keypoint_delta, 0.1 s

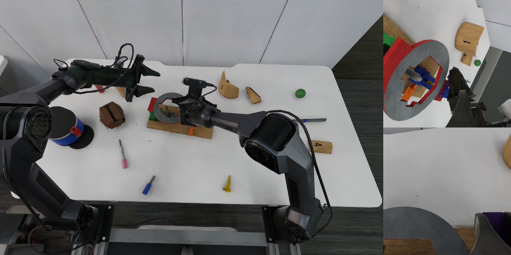R 30 649 444, 12 71 69, 98 1 -18, 19. L -126 544 447, 76 56 33, 38 -80 46, 56. Camera 765, 2 90 44, 100 -2 0

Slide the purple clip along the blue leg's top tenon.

R500500500487500502513500498 L500500500498504498501496502
